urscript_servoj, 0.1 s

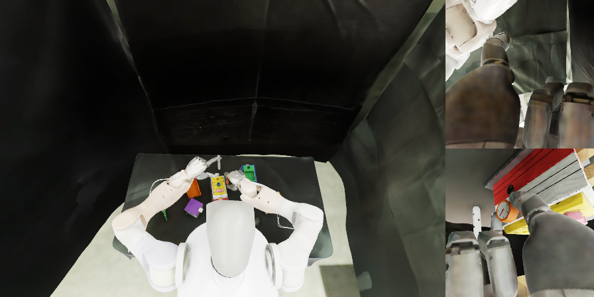R joints 63 -37 3 90 -111 1 -27, 499 -12 71, 21 29 -93, -96 -12 -25, 24, tips -45 -80 198, -42 -113 197, -22 -78 97, -3 -80 91, 16 -85 80. L joints 59 -48 17 88 -99 -41 25, 499 45 269, 35 -85 -38, 56 -14 82, 81, tips -56 52 198, -55 148 198, -25 78 97, -3 80 93, 15 86 83. Camera -113 10 1352, 56 0 -83, 0 -100 -1
servoj([1.0949, -0.6378, 0.0477, 1.5715, -1.9320, 0.0108, -0.4744]) # right
rq_move(189) # right
set_thumb([-0.045, -0.080, 0.198]) # right
set_index([-0.042, -0.113, 0.197]) # right
set_middle([-0.022, -0.078, 0.097]) # right
set_ring([-0.003, -0.080, 0.091]) # right
set_little([0.016, -0.085, 0.080]) # right
servoj([1.0372, -0.8366, 0.2931, 1.5324, -1.7356, -0.7208, 0.4395]) # left
rq_move(44) # left
set_thumb([-0.056, 0.052, 0.198]) # left
set_index([-0.055, 0.148, 0.198]) # left
set_middle([-0.025, 0.078, 0.097]) # left
set_ring([-0.003, 0.080, 0.093]) # left
set_little([0.015, 0.086, 0.083]) # left

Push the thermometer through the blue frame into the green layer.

servoj([1.0955, -0.6499, 0.0486, 1.5734, -1.9304, 0.0083, -0.4659]) # right
rq_move(255) # right
rq_move(38) # left
set_thumb([-0.056, 0.053, 0.198]) # left
set_index([-0.055, 0.147, 0.198]) # left
